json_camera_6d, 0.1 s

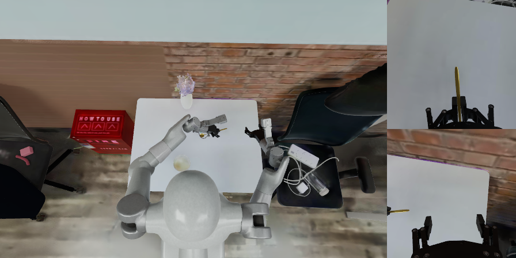R 339 -6 1222, -19 -55 81, 97 -22 8, 71. L 149 10 1329, 63 11 76, 25 90 -35, 5. Camera 1317, 0 -33 -94
{"right": {"position": [0.339, -0.006, 1.222], "rotation": [-0.137, -0.803, -0.580, 0.971, -0.224, 0.081], "gripper": 0.071}, "left": {"position": [0.149, 0.010, 1.329], "rotation": [0.730, -0.414, -0.544, 0.254, 0.903, -0.346], "gripper": 0.005}}

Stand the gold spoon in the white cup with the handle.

{"right": {"position": [0.339, -0.006, 1.222], "rotation": [-0.137, -0.803, -0.580, 0.971, -0.224, 0.081], "gripper": 0.071}, "left": {"position": [0.124, 0.031, 1.280], "rotation": [0.653, -0.386, -0.652, 0.172, 0.914, -0.368], "gripper": 0.000}}
